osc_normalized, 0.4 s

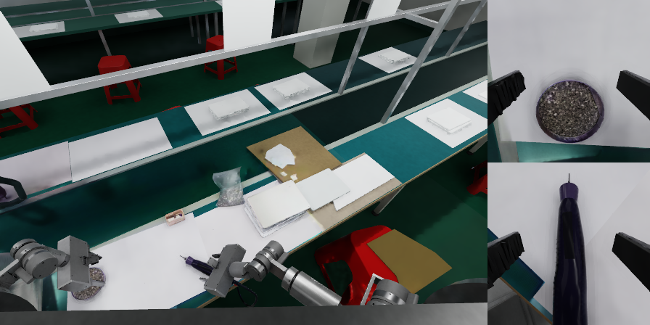R 349 106 69, 28 55 -79, 90 -44 1, 88. L 343 518 76, 10 -21 -97, -90 -44 0, 96. Base. Camera 60 -2 1017, 66 -3 -75, -2 -100 2

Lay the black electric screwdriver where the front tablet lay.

[0.005, -0.006, 0.138, -0.005, -0.002, -0.009, -1.00, 0.000, 0.000, 0.000, 0.000, 0.000, 0.000, -1.00, 0.000, 0.000, 0.000]
